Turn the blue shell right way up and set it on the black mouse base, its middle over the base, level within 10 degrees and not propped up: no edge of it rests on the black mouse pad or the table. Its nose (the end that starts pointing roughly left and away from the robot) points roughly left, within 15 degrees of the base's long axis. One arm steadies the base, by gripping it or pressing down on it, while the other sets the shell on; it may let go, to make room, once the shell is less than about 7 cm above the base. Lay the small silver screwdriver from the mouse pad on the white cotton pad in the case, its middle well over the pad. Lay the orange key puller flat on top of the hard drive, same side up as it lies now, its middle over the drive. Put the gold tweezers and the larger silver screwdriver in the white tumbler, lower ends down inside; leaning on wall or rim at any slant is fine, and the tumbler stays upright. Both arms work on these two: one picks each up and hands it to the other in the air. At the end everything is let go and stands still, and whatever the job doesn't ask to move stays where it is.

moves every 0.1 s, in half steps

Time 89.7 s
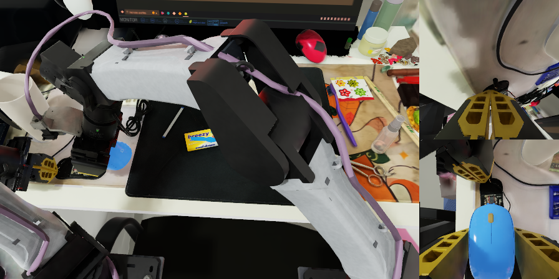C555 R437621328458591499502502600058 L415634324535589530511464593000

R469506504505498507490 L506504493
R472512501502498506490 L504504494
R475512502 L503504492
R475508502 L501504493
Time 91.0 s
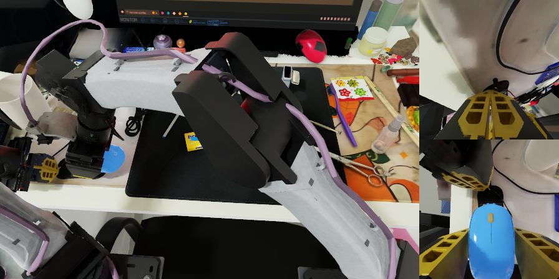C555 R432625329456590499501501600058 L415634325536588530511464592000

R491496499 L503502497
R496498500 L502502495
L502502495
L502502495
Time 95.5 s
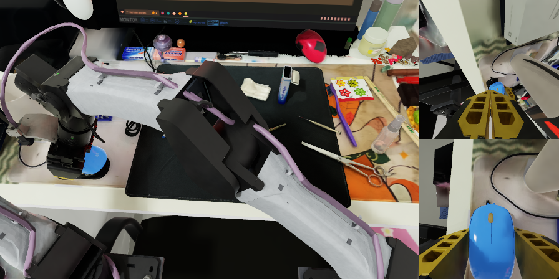C555 R421628330454589499499501600058 L388613321538589526511468594000

R491514495 L485484511506500504500
R494512496 L487484510506500504500
R495510498 L490490508505500502500
R495510498 L498496505
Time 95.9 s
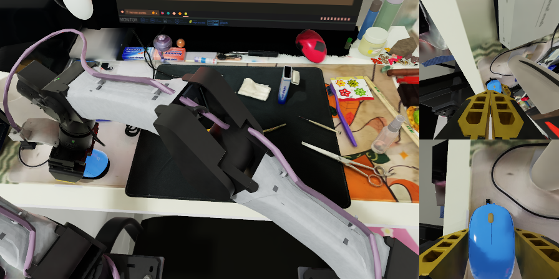C555 R421631329455589498500502600058 L386611322536589527512467594000

R495512498 L500498504
R495512498 L500498504
R493508499
R495506498
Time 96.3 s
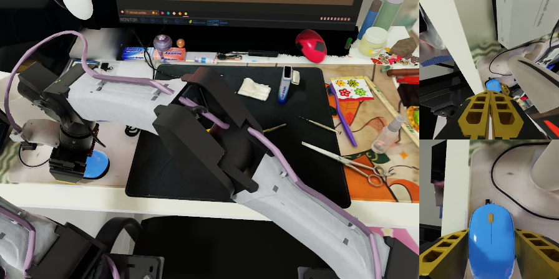C555 R421631330455589498500502600058 L386611322536589528511466593000

R497506497
R497506497
R497506497
R497506497
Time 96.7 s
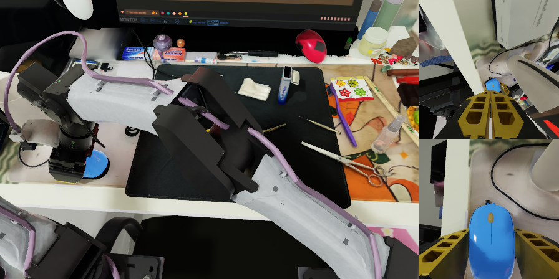C555 R421631330455589499500501600058 L386611323536589529511465593000

R498506496
R499506498
R502506499
R503506501
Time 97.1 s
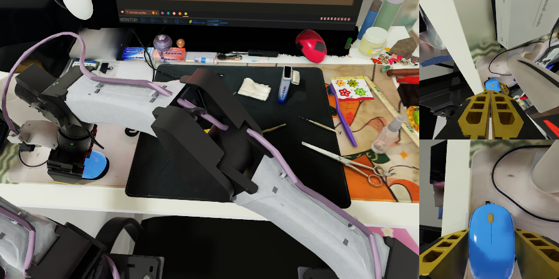C555 R420631329455589500500500600058 L386611323536589529511465593000

R503506501
R503506501
R503506501
R503504501
R503504501
R503504501
R504502500
R508498499
R510500498
R512502497
R512502497
R512504497
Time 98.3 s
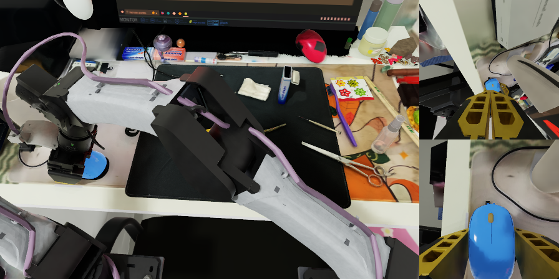C555 R420631329454589500500500600058 L386611323536589529511465593000

R512506497
R511506495
R511504495
R514506496
R512504497
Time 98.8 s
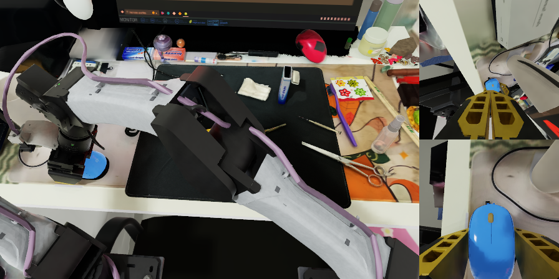C555 R420631329454589500500500600058 L386611323536589529511465593000

R511506495
R511504495
R512506497
R512506497
R512504497
R511506495
R512506497
R512504497
R511504495498500496527 L527494508504500514534
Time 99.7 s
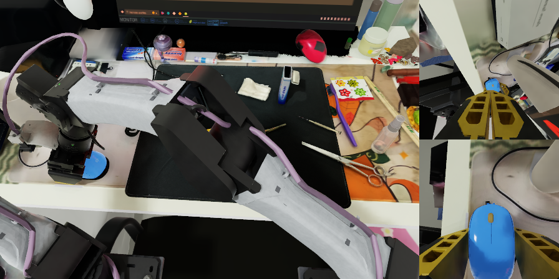C555 R420631329453588500500500600061 L386611323536589529511465593006

R511504495498500496527 L553486519508500529534
R513502495498500494518 L553482517508500529522
R515462500 L544470527512502538500
R529434501 L530476529513498540500
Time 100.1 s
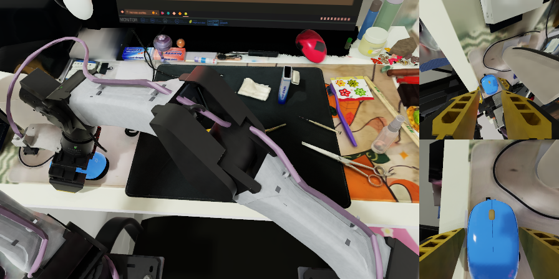C555 R422633328455590499500501600083 L396609325526591532518463591034

R539412501 L540488522509498537500
R556400500501504502500 L543482525510498539500
R564390508505506507500 L540480529513496542500
R563384517508508514500 L537480526513496542500
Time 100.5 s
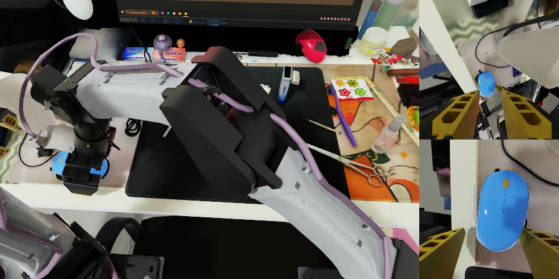C555 R434630325464593495502506600083 L406607327513593535526463589034

R556384524512510519500 L535482526513494540500
R554394525513510521500 L530482529513494540500
R554404525513510521500 L530484529513492540500
R528416525513506521500 L513488521511492530500
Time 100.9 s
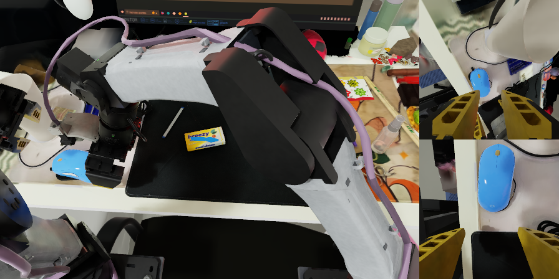C555 R448623325465593497508506600083 L415605331499592539534464587034

R528416525513506521500 L508490525511490530500
R534416525515506520500 L507494532509490531500
R555416518514508518500 L521494539510494535500
R535418522515506520500 L509490531512492528500
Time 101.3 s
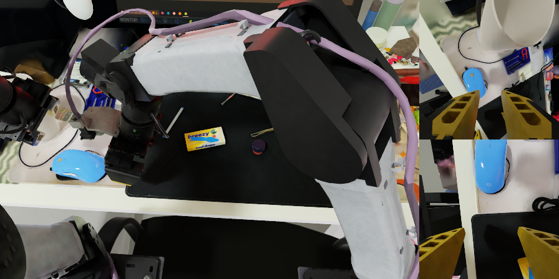C555 R458619325465594499512506599083 L421605335490591540540467586034

R534416525515506520500 L499490533512490528500
R539420525515506520500 L496494541511488530500
R558424519513506516500 L508498549510492533500
R539426520513504516500 L501500539508492525500
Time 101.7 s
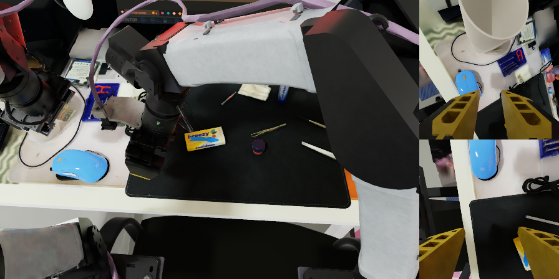C555 R467615326464593501517505598083 L424605339481589541543470585034

R539424520514504518500 L492504542507490523500
R547428515513504514500 L489508550506490526500
R567432509510506513500 L496510562505492528500
R544434512510504513500 L494498552509494522500
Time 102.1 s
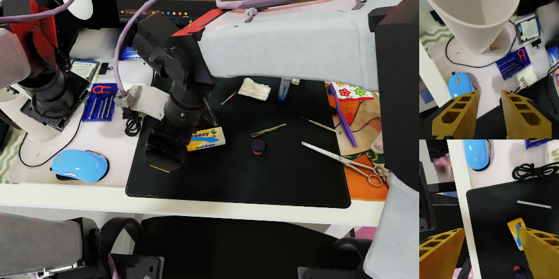C555 R478610328463593505522503597083 L426610345474589536546479586034

R547438513510504513500 L487492562511492521500
R553446512509504511500 L484490576512492523500
R568450508507504510500 L487498588510494524500
R575448514507506512500 L487508592507496523500
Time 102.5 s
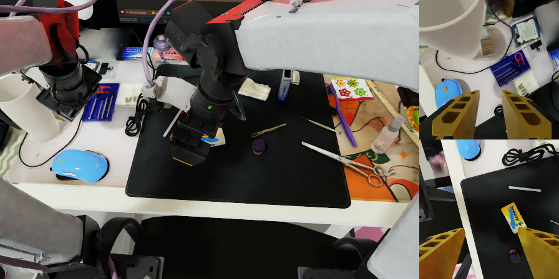C555 R489607330464593508528503596083 L426613354468588534548485587034

R573448515510504513500 L481510595505496522500
R570454512509504511500 L480510597505496522500
R568462512509502511500 L483512598505496522500
R567468515509504511500 L483514594502496521500
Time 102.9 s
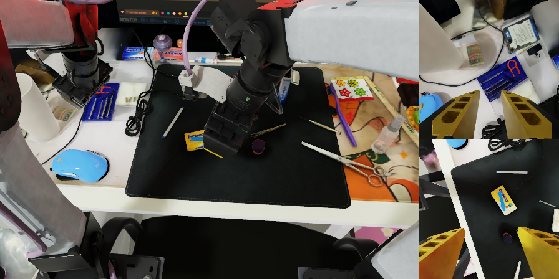C555 R503606332464593511534503594083 L425619367462588529549492587034

R568474517509502511500 L482516592502496521500
R567478520508502510500 L484518591500498520500
R565480525509502511500 L485520587498498520500
R563484526511502511500 L486520584496498521500
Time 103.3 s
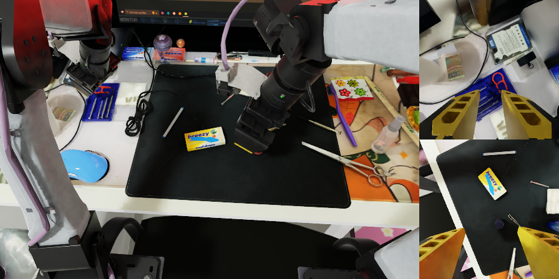C555 R517608335465593512541504591083 L423625382457586527549497587034

R564490527511502511500 L490510554497498519500
R561494531513502510500 L492500523499498513500
R559494536515502509500 L494490502500498511500
R559500542515502509500 L493486503502498510500
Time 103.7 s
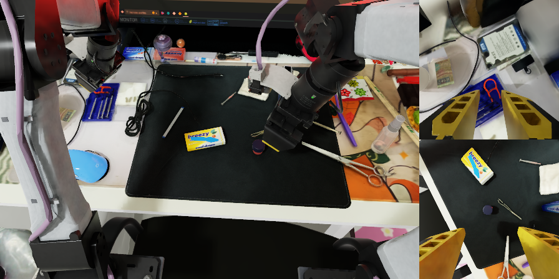C555 R530612338466593513547505588083 L423627386455586524549501587034

R559506547515502509500 L493486505504498509500
R561514548514502507500 L494486507506498508500
R535506537514498507500 L495486509506498508500
R535504537514498507500 L497488508505500507500
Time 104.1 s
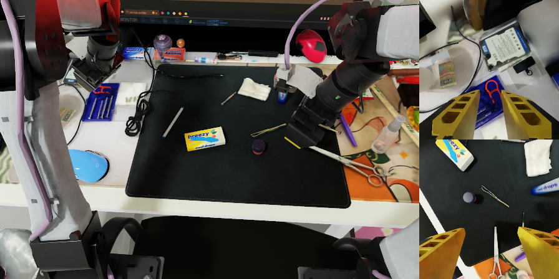C555 R541616342467593515552505586083 L422627385452584524549503587034

R542504543514500507500 L499490507506500504500
R553510547514504507500 L499492507
R544504542513504505500 L500494504
R533496542516500506500
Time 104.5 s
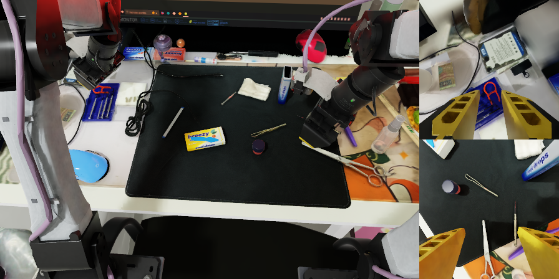C555 R549621345467593515556506583083 L422626387451583525549502587034

R526490541518498506500
R526490541516498506500
R525488544515500505500
R520484543517500504500 L501498497
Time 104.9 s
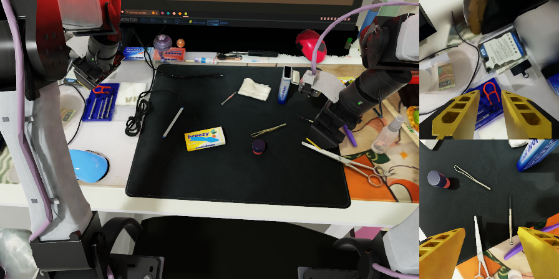C555 R554625346467593516557506582083 L422626387451583526548502587034

R514480544518498506500 L501498497
R514478539518498506500
R514478539517498504500
R513478540517498504500
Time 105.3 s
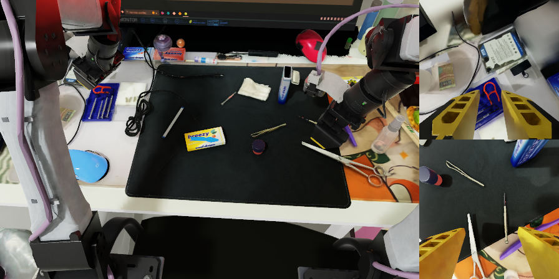C555 R556626347467593516558506581083 L422625387451583526549502587034

R513478540517498504500
R509476537515498505500
R504474535515498505500
R501472532515498505500
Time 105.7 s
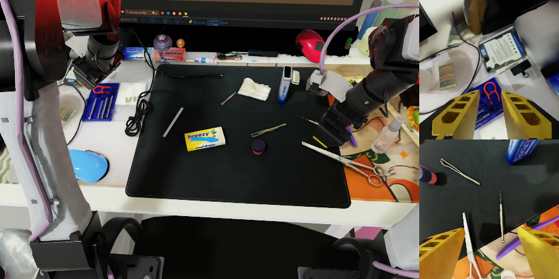C555 R558627348468593517558505581083 L422625387451583526549502587034

R498472531515498505500
R498472531515498505500
R498472531515498505500
R498474527512498503500
